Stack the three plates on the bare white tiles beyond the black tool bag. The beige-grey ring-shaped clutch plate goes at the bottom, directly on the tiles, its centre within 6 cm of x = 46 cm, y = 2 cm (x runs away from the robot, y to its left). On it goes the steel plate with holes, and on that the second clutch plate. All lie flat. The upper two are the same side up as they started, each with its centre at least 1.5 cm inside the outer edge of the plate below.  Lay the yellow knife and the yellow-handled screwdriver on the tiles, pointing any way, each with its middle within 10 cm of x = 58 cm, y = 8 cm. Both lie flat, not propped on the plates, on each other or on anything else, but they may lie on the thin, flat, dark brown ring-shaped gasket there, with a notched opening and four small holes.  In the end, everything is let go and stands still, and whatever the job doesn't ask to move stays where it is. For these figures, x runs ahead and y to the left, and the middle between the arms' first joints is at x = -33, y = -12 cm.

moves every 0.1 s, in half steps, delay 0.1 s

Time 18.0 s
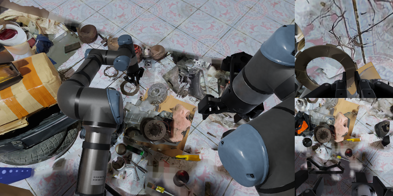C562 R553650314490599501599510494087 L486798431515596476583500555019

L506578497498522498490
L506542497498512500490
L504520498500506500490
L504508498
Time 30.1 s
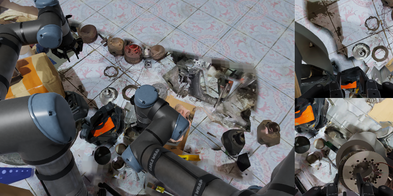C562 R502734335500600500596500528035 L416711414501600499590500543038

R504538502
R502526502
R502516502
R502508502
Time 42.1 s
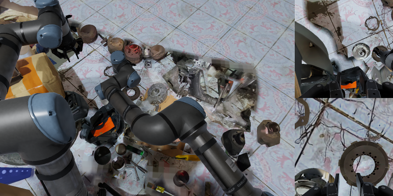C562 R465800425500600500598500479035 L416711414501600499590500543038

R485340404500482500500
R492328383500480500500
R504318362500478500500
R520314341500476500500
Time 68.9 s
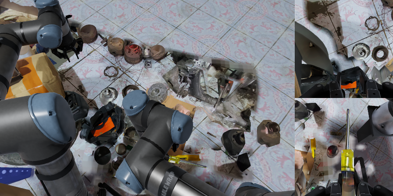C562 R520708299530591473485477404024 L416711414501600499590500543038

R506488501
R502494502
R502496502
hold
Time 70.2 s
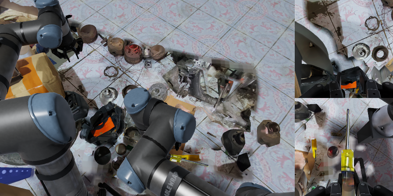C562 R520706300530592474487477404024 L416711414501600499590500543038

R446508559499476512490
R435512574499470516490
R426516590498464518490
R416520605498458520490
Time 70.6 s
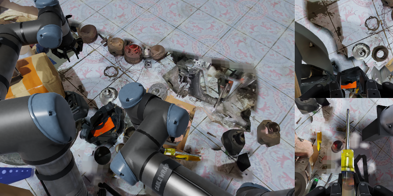C562 R514707307528593476497476403024 L416711414501600499590500543038

R409526618498454522490
R402532632500448522490
R397538643500444524490
R392546655502440524490
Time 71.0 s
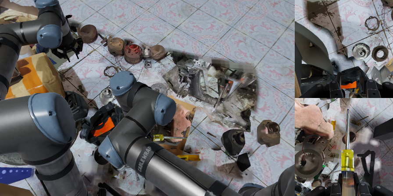C562 R504710320523595480517476404024 L416711414501600499590500543038

R391554667502436524490
R392564677504432522490
R393572685506430523490
R396582693508428521490
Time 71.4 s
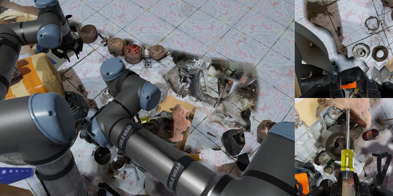C562 R490716340518598487544480412024 L416711414501600499590500543038

R402592698510424519490
R407602705511422517490
R415610707513422515490
R423618708515420513490
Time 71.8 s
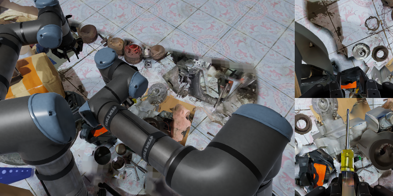C562 R478726363512599495570488430024 L416711414501600499590500543038

R433626707515420511490
R443634706517420510490
R454640701518420506490
R464646696520420504490
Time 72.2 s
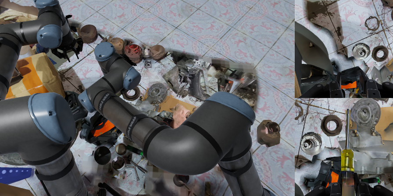C562 R469740388507600505590496456024 L416711414501600499590500543038

R477650689520422502490
R488652682522424498490
R499654673522426496490
R508654661523428494490
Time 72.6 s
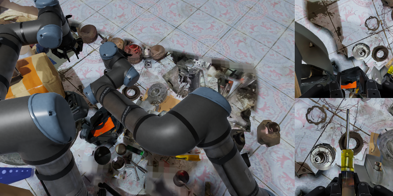C562 R466758412502599515599500487024 L416711414501600499590500543038

R517652650523430492490
R524648639521432490490
R529644627521436488490
R534638613521440488490
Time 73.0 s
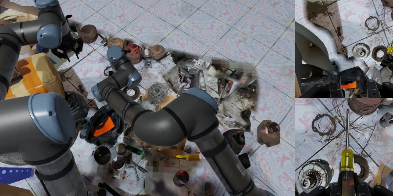C562 R467775430499597524599497517024 L416711414501600499590500543038

R539632602519444486490
R542624590519450486490
R543616578517454485490
R542606568515458485490
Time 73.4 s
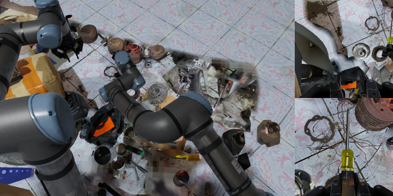C562 R471791443498595532591489539024 L416711414501600499590500543038

R539594556513464487490
R536582545511468489490
R533568537511474491490
R526554528509480493490
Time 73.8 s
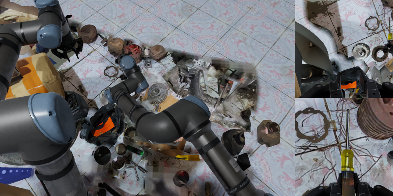C562 R476802451497593537583482552024 L416711414501600499590500543038

R520540520507486495490
R513528511504492496490
R508518505502494498490
R504512502
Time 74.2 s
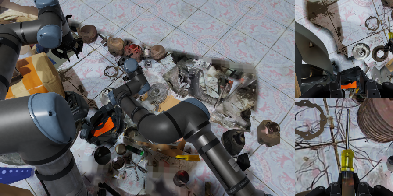C562 R478807454497592540579478557024 L416711414501600499590500543038

R502508500
R500506498
R500504498
R500504498
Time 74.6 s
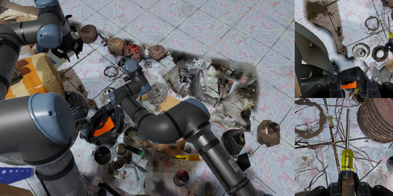C562 R479808454496591540578478558024 L416711414501600499590500543038

R500504498
R500504498
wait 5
R500508500
R500516500
R500522500
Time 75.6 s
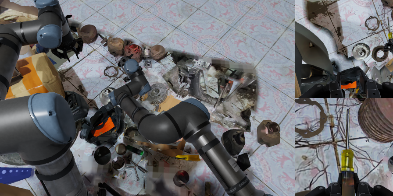C562 R479809453496592540578478558024 L416711414501600499590500543038

R500518502
R500512502500500500514
R500506502500500500513
R500502502500500500513
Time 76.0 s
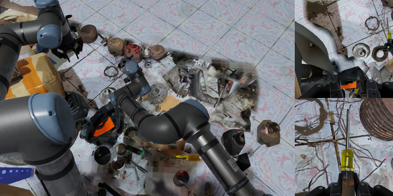C562 R479811453497592540578478558024 L416711414501600499590500543038

R500500502500500500513
R500500502500500500513
hold
hold
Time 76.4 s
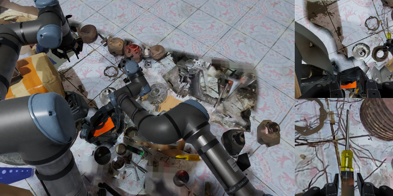C562 R479811454497592540578478558037 L416711414501600499590500543038

hold
hold
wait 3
R500488500500500500517
R500476500500500500517
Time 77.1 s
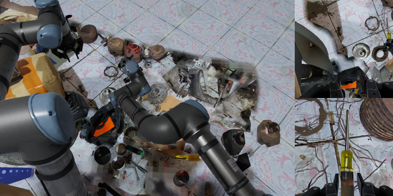C562 R479811454497592540578478558037 L416711414501600499590500543038

R500464500500500500517
R498452500500500500517
R498446502500500500508
R498452500
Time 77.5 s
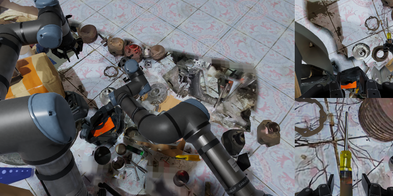C562 R479809453497592539578478558054 L416711414501600499590500543038

R498464502
R498476502
R498484502
R498490500
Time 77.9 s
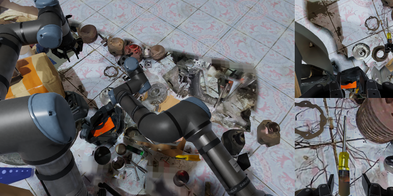C562 R479805454497592539578478558054 L416711414501600499590500543038

R498492500
R498494500
R498494500
hold
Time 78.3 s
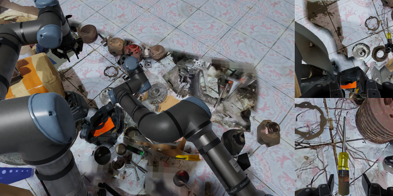C562 R479804454497592539578478558054 L416711414501600499590500543038

hold
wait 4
R508498501
R524484500
R552464499498496500500
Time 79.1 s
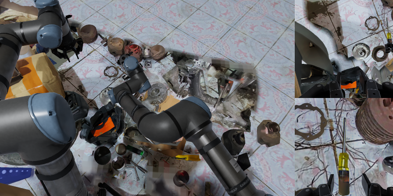C562 R479803453497592540578478558054 L416711414501600499590500543038

R587438496496490500500
R622412487494486501500
R655388474492482503500
R685368454490480503500
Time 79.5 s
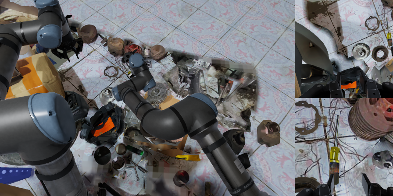C562 R487797453495592538576479561054 L416711414501600499590500543038

R709352430490476505500
R668384439494482503500
R680378416493480505500
R691374391495478508500
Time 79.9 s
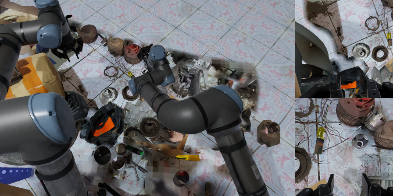C562 R509781447491594534571482568054 L416711414501600499590500543038

R651400407495482506500
R667390381497480508500
R674388353497480508500
R637412378499484506500
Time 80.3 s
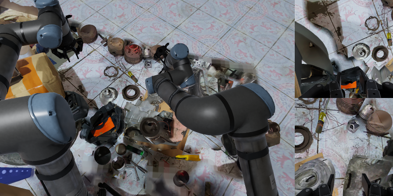C562 R529767435486594531566485574054 L416711414501600499590500543038

R646408352499482508500
R645412334501482508500
R645412314501480508500
R638418308501480508500
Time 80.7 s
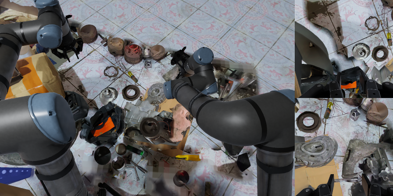C562 R547756418481594530560488579054 L416711414501600499590500543038

R619430316503482508500
R597444340503486506500
R569462380503490506500
R543476420502494504500
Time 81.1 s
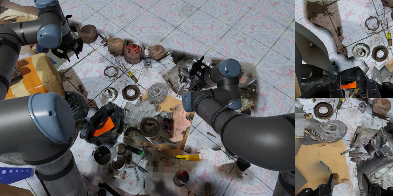C562 R562747396475592529555488583054 L416711414501600499590500543038

R524488454
R512494475
R507498489
R505498494
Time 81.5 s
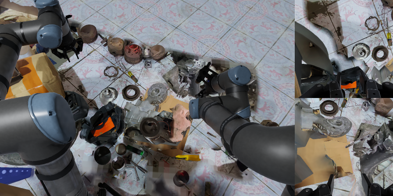C562 R566745389474592529553489584054 L416711414501600499590500543038

R502500498
R502500498
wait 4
R501520492498496500500
R501574464496486500500
R503646418494474499500
R505720358490458501500
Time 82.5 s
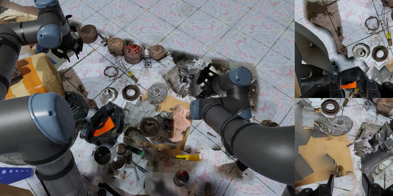C562 R567747387473592528551489585054 L416711414501600499590500543038

R503692372492464501500
R506720322490454505500
R505662360492466503500
R503680310491458507500
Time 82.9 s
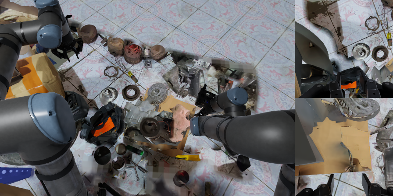C562 R567771371468593520537493593054 L416711414501600499590500543038

R502682271491454509500
R501644307493462507500
R499632287493460509500
R498606299493462509500
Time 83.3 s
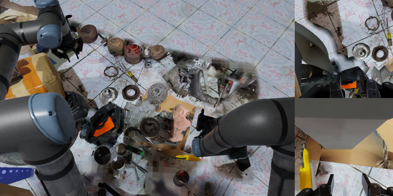C562 R568792348463592511521497598054 L416711414501600499590500543038

R497580327495468510500
R499554375495478508500
R499532422497486506500
R500516458500492502500
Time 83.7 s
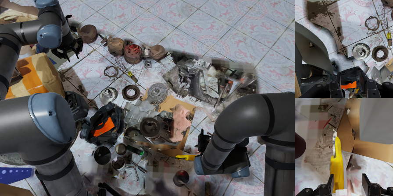C562 R567802327459591504507499600054 L416711414501600499590500543038

R500508480
R499506490
R499504494
R500504496
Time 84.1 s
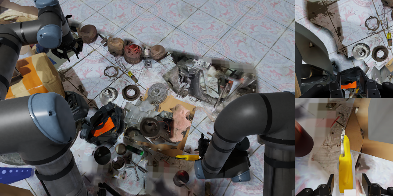C562 R567804324458591503505499600054 L416711414501600499590500543038

R500502498
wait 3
R500516504
R498548504
R497566506
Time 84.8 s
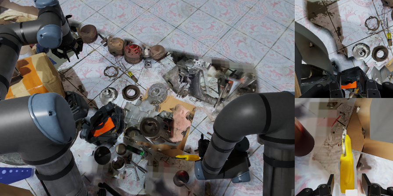C562 R567805323458591502505500600054 L416711414501600499590500543038

R498558504
R498542504
R498524502
R500512502
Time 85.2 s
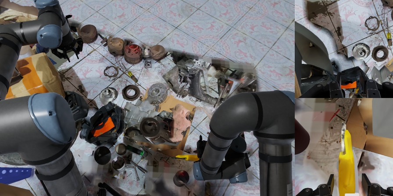C562 R567811324458591502505500600054 L416711414501600499590500543038

R500506502
hold
hold
hold
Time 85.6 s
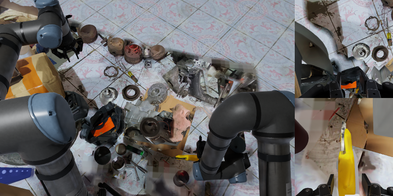C562 R567812324458591502505500600054 L416711414501600499590500543038

hold
R500498500500500500460
R500498500500500500460
R500498500498500500460
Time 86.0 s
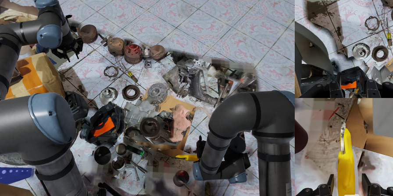C562 R567813324458591502505499600054 L416711414501600499590500543038

hold
R500500500500500500460
R500500502500500500462
R500500502500500500462
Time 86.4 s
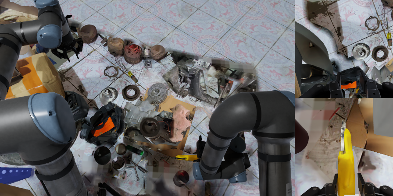C562 R567812324458591502505500600038 L416711414501600499590500543038

R500500502500500500462
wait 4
R499490492
R499480486
R498470478
R498464474
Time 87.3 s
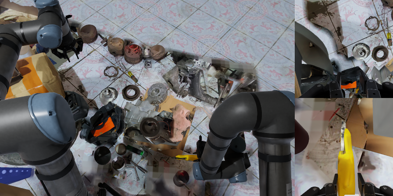C562 R567812323458591502505500600038 L416711414501600499590500543038

R497460472
R497460472
R497460472
R498466476
